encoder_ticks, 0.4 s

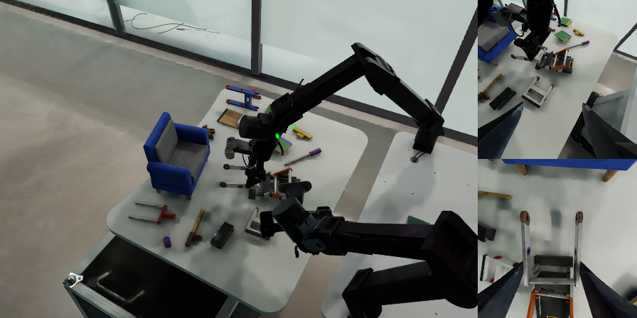R joints 36 136 103 -34 -2 18, 417 39 51, 25 25 -93, 38 -91 -14, 85. L joints -10 61 20 -9 33 34, 237 166 131, 43 -63 -65, -83 -56 0, 93. Camera 58 757 1024, 32 -58 -75, -88 -48 0
2462,3596,3219,1655,2027,2249,85,1938,2738,2278,1944,2424,2432,93

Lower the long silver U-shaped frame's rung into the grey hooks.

2453,3591,3221,1653,2006,2245,43,1938,2738,2278,1944,2424,2432,94
